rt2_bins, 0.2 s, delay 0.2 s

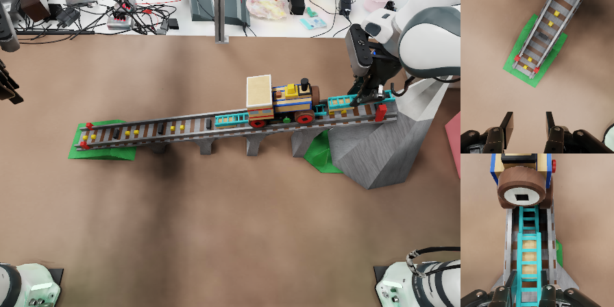R 449 -346 282, 1 11 -99, 100 -3 0, 31. L 419 489 324, 0 0 -100, -86 -50 0, 42. Camera -1 -5 847, 45 -3 -89, 0 -100 3

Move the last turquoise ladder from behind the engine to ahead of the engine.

0 128 128 126 128 128 128 254 128 128 128 128 128 128 131
